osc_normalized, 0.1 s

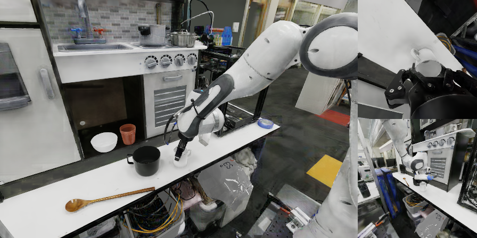R 579 91 -22, 19 12 -98, -54 84 0, 76. Camera 100 539 540, 65 -59 -49, -66 -75 4

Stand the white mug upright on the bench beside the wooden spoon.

[0.000, 0.000, 0.000, 0.000, 0.000, 0.000, 0.19]
